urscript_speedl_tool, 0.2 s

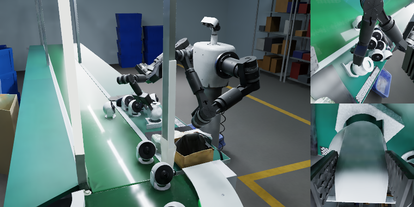R -46 722 1881, 43 86 29, -68 9 73, 44. L -30 430 1661, -50 56 66, 31 -59 74, 80. Camera 866, 0 34 94, 100 0 0

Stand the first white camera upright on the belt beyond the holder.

speedl(in_tool([-0.028, -0.004, -0.041, 0.00, 0.00, 0.00]), a=5) # right
rq_move(255) # right
speedl(in_tool([0.000, 0.000, 0.000, 0.00, 0.00, 0.00]), a=5) # left
rq_move(0) # left
